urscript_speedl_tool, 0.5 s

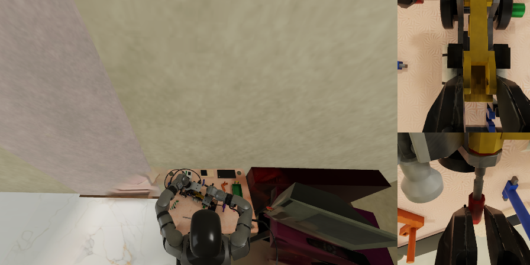R 103 1083 390, 1 92 39, -91 -16 38, 11. L 3 1070 361, 49 84 -21, -38 -1 -92, 24. Camera 1145, 2 77 64, 100 -2 0

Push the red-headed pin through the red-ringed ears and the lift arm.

speedl(in_tool([0.024, 0.002, -0.009, -0.01, -0.01, 0.00]), a=5) # right
rq_move(255) # right
speedl(in_tool([-0.001, -0.004, -0.004, 0.02, -0.03, -0.02]), a=5) # left
rq_move(255) # left
